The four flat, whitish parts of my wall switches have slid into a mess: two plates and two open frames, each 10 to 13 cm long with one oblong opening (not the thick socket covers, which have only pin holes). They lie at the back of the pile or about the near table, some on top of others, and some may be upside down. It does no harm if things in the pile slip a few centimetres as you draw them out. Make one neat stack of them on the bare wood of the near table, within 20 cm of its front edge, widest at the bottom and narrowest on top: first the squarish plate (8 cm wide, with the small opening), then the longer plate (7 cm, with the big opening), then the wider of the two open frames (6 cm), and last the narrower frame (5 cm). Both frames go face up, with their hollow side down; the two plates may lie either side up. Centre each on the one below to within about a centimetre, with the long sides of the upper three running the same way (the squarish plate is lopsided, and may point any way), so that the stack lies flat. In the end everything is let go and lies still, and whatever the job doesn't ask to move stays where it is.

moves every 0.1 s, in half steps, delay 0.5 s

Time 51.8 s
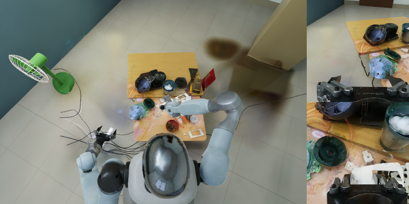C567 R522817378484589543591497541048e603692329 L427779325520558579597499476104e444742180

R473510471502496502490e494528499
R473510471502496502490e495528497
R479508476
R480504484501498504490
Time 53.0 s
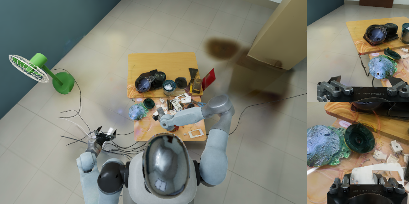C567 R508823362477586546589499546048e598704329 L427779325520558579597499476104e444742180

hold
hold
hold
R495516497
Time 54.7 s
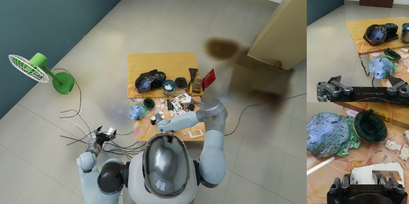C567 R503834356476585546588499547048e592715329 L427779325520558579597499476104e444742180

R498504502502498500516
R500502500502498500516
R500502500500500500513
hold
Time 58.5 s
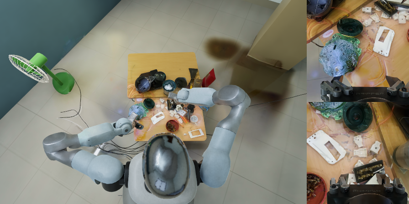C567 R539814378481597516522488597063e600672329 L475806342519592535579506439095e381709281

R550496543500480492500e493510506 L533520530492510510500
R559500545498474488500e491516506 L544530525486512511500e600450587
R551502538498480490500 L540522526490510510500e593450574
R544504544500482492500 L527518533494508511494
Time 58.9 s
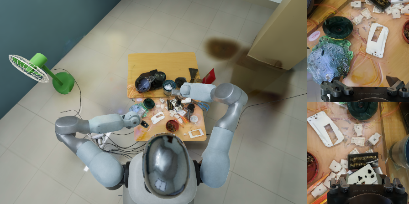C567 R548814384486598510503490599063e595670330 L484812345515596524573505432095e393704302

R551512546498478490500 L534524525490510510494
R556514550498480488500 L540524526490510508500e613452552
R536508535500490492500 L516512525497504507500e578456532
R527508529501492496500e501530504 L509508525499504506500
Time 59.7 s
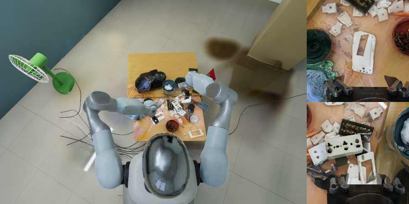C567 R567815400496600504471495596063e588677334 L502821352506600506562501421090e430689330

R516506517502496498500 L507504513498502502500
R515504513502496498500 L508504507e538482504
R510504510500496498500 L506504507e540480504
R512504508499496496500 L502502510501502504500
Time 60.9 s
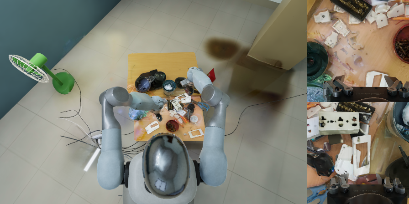C567 R575819409502600502458499591063e585689335 L508825357501600500557500418089e451682335

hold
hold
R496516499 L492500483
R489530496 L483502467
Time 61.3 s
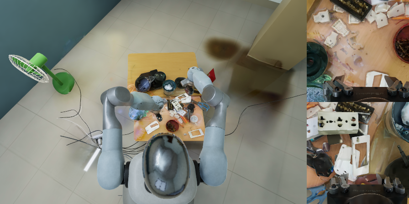C567 R575819409502600502459499591063e585690335 L508825356501600500556499417089e453681335

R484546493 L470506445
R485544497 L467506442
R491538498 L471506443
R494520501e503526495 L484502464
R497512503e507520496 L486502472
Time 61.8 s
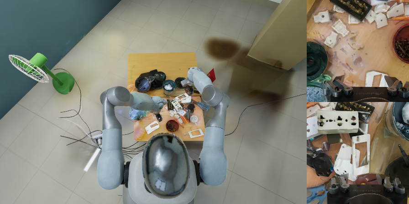C567 R575821409502600502459499591063e585691335 L508825355501600501556500417089e452680334

R497510503 L484502475
R500510500 L484502471
R500508500 L487502476
R496506501 L490502482
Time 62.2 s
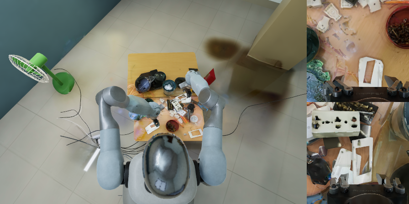C567 R573829408502600502458499591063e583698335 L503826345501600500556500417089e448679334

R498504500 L491502486
R496504501 L491500488
R497504503 L491500488
R497504503 L491502488
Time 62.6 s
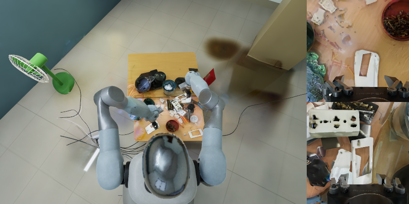C567 R573831408502600502459499591063e583701335 L500827341501600500556499417089e446679334

R498504500 L491502488
Re507510496 L494502491
Re507510496 L497500495
R496502499
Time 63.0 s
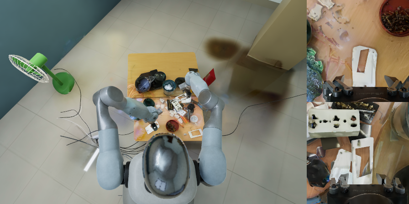C567 R573832408502600502459499591063e583702335 L499827338501600500556499417089e444679333

R500502500500500500472
R500500500500500500472
R498500500500500500480
R498500500500500500492
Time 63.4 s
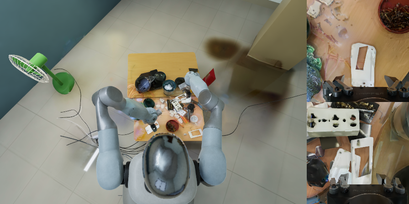C567 R573832408502600502458499591063e583703334 L498827337501600500556499417089e444678333

R498500500500500500492
R500500500500500500492
hold
hold
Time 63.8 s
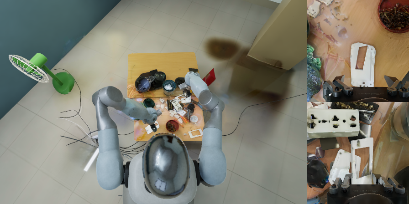C567 R573832408502600502458499591044e584703334 L498827336501600500556499417089e444679333

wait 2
R504492501 L503506503
R509482504 L505512505500502500500
R516462509 L512520508
R519448510 L516526507
R509436504 L511524506
R498430498 L507520503
R492436493e533454493 L504516501
R472460475498496502490e533464491 L504514499
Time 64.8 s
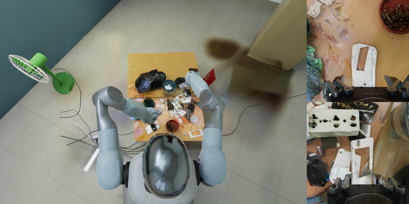C567 R574830408502600502458499591044e585701334 L498828337501600500556500417089e444680333

R450482455499496504490 L504512499
R437490446498492502490 L504512499e498520500
R460494466 L503510497e496518499
R464500467 L503508497
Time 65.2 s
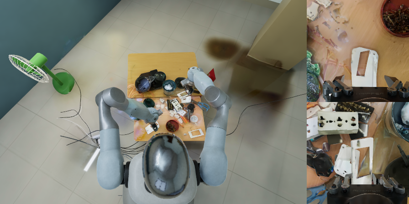C567 R575817409502600502459499591044e590691334 L500832339501600500556500417089e446683334

R457502460500496500490 L502508500
R444504447498494500490 L502508500
R461502461e509496496 L502506498
R457502460498494500490e509500496 L502508498
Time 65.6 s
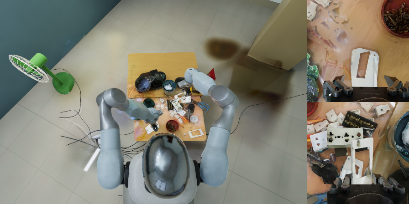C567 R567813402501600502456499590044e594684332 L500834339501600500556500417089e447685334

R452504455 L502510498
R444506447498494502490 L502510498
R457502462500494502490 L503508497
R463500469 L503506497
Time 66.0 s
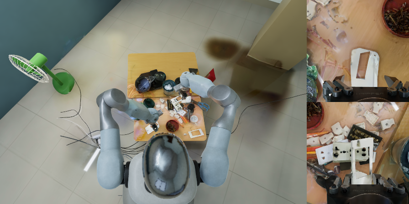C567 R559814394501600502454499589044e595682332 L500835339501600500556500417089e446687334

R468500472500496500490 L503506497
R468500472 L504506499
R473500479 L504506499
R478500484498498502490 L503506497
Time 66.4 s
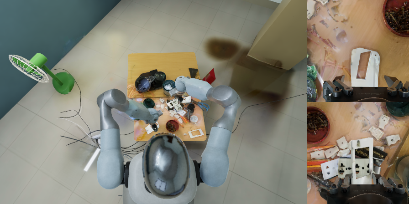C567 R551815386501600501452500588044e595682332 L500836339501600500556500417089e447688334

R483500487 L502504498
R488500490 L502504498
R487500488 L503504497
R486500491 L503504497
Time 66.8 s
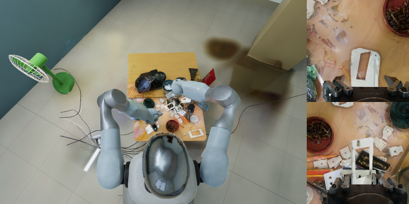C567 R545815381501600501450500587044e595681332 L500837339501600500556500417089e447688334

R486500491500498500490 L502502498
R488500492 L502502500
R491500494e506506499
R495498497e508506498 L500502500498502500463
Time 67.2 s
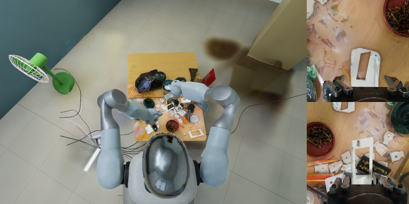C567 R542815378501600500450500586044e594681332 L500838339501600500556500417089e447689334

R497500497 L500500500498502500463e494508499
L498500500500500502474e492508500
L500500500500498500487
L500500498500500500487
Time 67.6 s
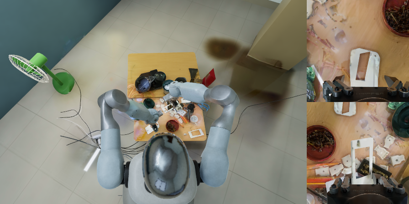C567 R540815377501600501449500586044e593681332 L501838339501600500556500417089e447689334

L500500498500500500487
hold
hold
hold
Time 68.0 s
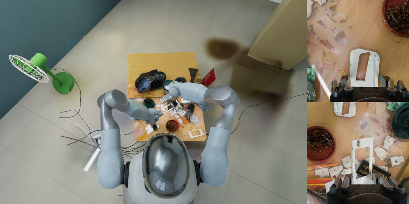C567 R540815376501600501449500586044e594682332 L501838339500600500555500417066e446690334

hold
L491488496
L481476490
L465464487
L451458482
L467472487
R484504491 L462478486
R466508483500498500490 L447476481
R468506484 L456482487
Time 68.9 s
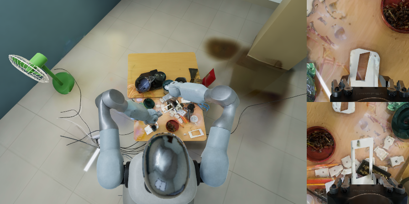C567 R540815376501600501449500586044e594682332 L498835337501600500555499417066e443688334

R459508480 L467484487e492466493
R446512477502498500490 L460482486e490460492
R436514469 L452482488
R442522469e475534507 L454482485
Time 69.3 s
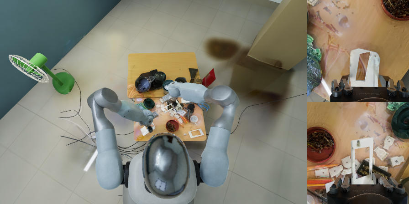C567 R538816376501600501449500586044e593682333 L489830333501600500555500417066e436681332

R445532473500498500490e473544508 L454480483
R447532470 L458480484e489462488
R464542485 L458480484e493460487
R481550496 L456482487
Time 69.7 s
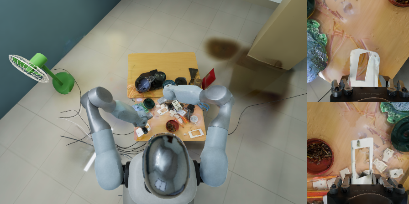C567 R529817371501600501448500585044e588684334 L481827330501600500555500417066e431675330

R491552496 L461484488
R493538497 L474488491
R496524501e499532496 L476488495e500476492
R498516502e505526495 L476490495e503476493
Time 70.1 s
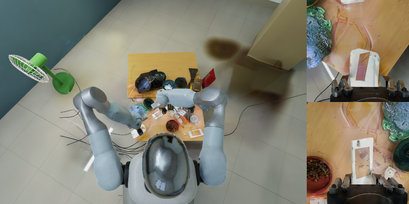C567 R519823366501600501447500585044e583691336 L472823327501600500555499417066e426669326

R500514500 L476490495
R501510504 L483492495
R499508504 L487492497
R498508502 L489494498
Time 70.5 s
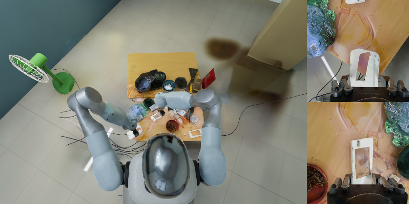C567 R517832365501600501446500584044e580697336 L465821324501600500555499417066e423665324

R498508500 L489494498
R498508502 L489494498e506486499
R498508502 L490494500e508486498
R498506502e505516497 L492496500
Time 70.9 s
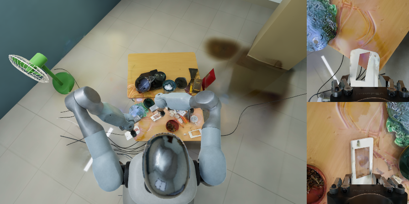C567 R517834365501600501447500585044e580701335 L461819323500600500555499417066e422662322

R500502502500498500520e505514497 L496498501
R500500500500500500520
R501500504502500500516 L501498504
L501498504
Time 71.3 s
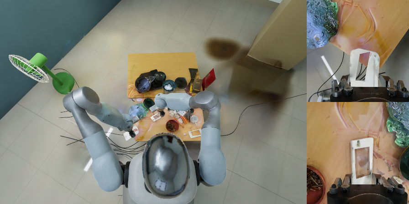C567 R517836365501600501447500585044e580702335 L459818322501600500555499417066e422660322

hold
hold
hold
hold
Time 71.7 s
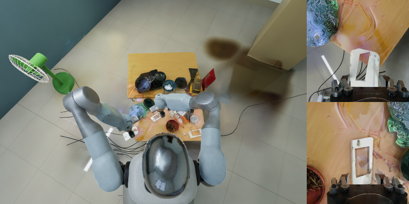C567 R517836365501600501446500584061e581704335 L458818322500600500555499417066e422659321

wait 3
R500482500500508500500
R500464500500516500500
R497434503502526502500
R496416501505534503500
R498418502505536503500
R504430501505536503500
R523450513506534501500e457370509
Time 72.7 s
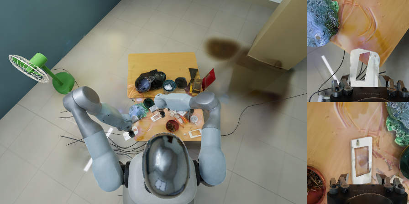C567 R517834365502600501450500586063e582702335 L459818322501600500555500417066e422659321

R540464524507534496500e464396502
R551482528507536496508
R548494523506536499508
R549500520504536499510e499470496
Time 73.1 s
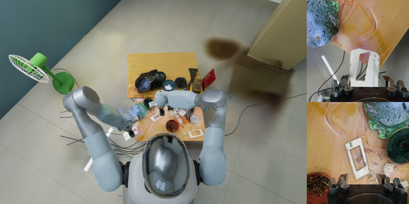C567 R516820365500600503474497596063e586693335 L459818322501600500555500417066e422659321

R548498525504536499506e497472497
R545496527506536499507
R547498527506538501505
R548498525504538501507
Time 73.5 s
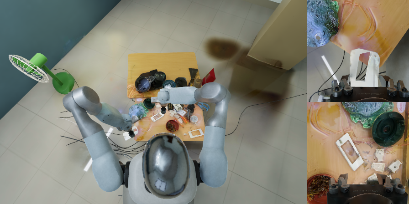C567 R523814369501600507500493600067e581675335 L459818322501600500555500417066e422659321

R548498525504536501505e509488496
R545498529506536501507e505488497
R547498529506538499505
R547498527506538499507
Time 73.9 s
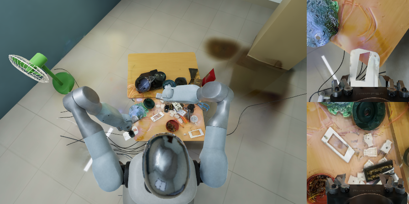C567 R532813373503599509527490596077e582671334 L459818322501600500555500417066e422659321

R544498525504538501505
R544498523505538503507e498486498
R544498525507538503505e487480499
R549496530506536499508
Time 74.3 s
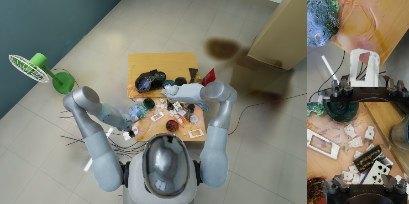C567 R541813377506599511552487584085e585669333 L459818322501600500555500417066e422659321

R547498527506536499505
R547500527506538501507
R546504523504538501500e500500500
R546510525504538501500e497506503
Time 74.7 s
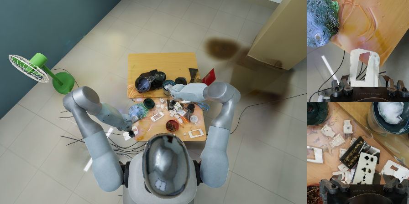C567 R550813381508599512574486566092e588669332 L459818322501600500555500417066e422659321

R547512529506536499500
R544518523506534501500
R539520518504530501500
R530518514502524500500
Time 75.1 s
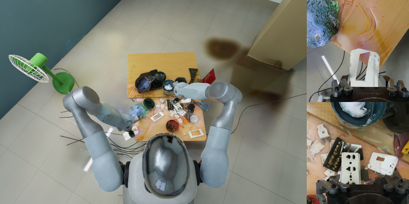C567 R559813386511599513589484543100e589669332 L459818322501600500555500417066e422659321

R515510513502512500500e524526497
R511506512502510502500e529528494
R512508508503514503500
R512510508502514502500
